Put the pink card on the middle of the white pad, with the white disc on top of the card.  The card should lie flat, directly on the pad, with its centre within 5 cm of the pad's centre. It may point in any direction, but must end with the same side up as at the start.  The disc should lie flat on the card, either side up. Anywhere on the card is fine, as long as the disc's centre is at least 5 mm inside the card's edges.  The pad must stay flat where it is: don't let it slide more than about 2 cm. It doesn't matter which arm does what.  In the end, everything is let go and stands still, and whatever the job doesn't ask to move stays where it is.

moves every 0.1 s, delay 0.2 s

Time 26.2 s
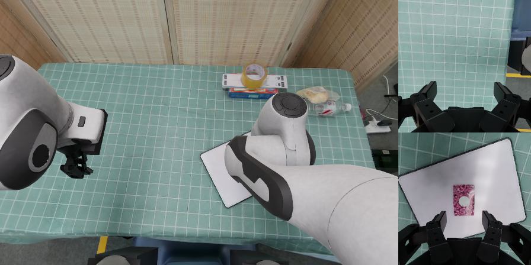C567 R546685308500600500401500486054e552550216 L432644295499600498498498400085e431558178

R500502501
R500502501
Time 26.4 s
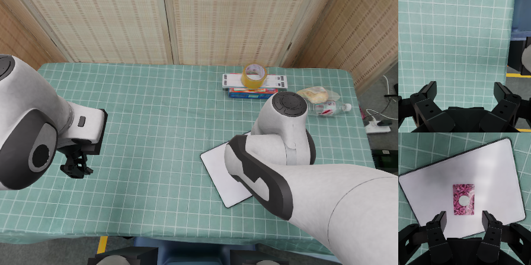C567 R546685308500600500401500486054e552550216 L432644295499600498498498400085e431558178

R500502501
hold
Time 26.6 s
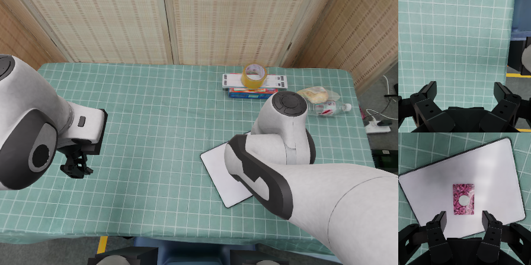C567 R546685308500600500401500486054e552550216 L432644295499600498498498400085e431558178

hold
hold
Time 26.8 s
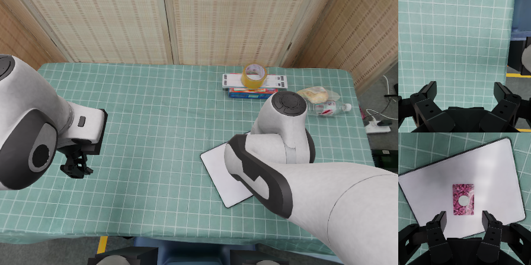C567 R546685308500600500401500486054e552550216 L432644295499600498498498400085e431558178

hold
hold
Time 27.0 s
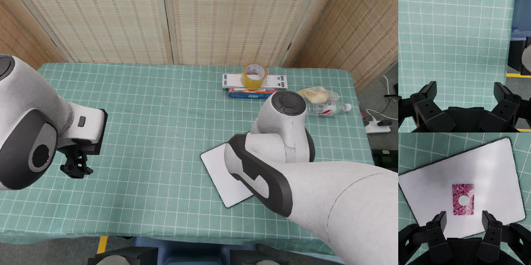C567 R546686308500600500401500486054e552550217 L432644295499600498498498400085e431558178

hold
hold
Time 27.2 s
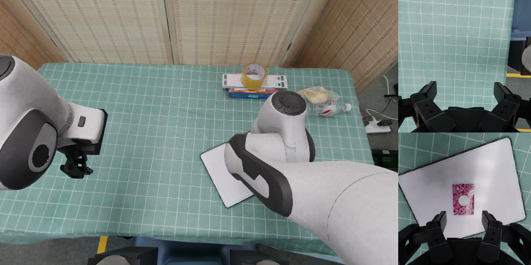C567 R546686309500600500401500486054e552550217 L432644295499600498498498400085e431558178

hold
hold
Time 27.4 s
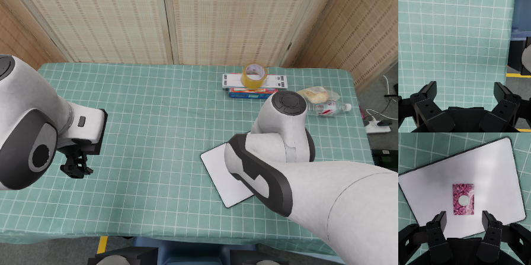C567 R546686309500600500401500486054e552550217 L432644295499600498498498400085e431558178

hold
hold
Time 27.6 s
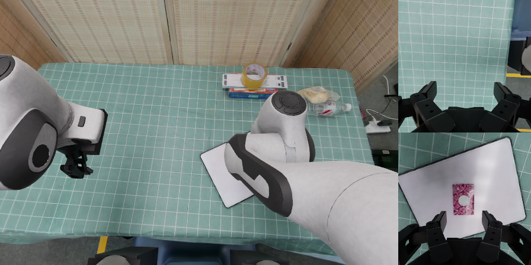C567 R546686309500600500401500486054e552550217 L432644295499600498498498400085e431558178

hold
hold
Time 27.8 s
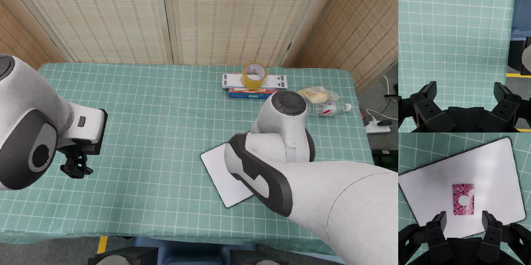C567 R546686309500600500401500486054e552550217 L432644295499600498498498400085e431558178

hold
hold
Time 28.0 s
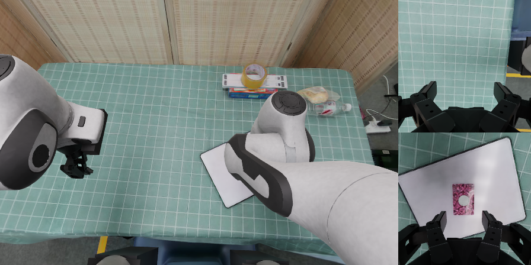C567 R546686309500600500401500486054e552550217 L432644295499600498498498400085e431558178

done
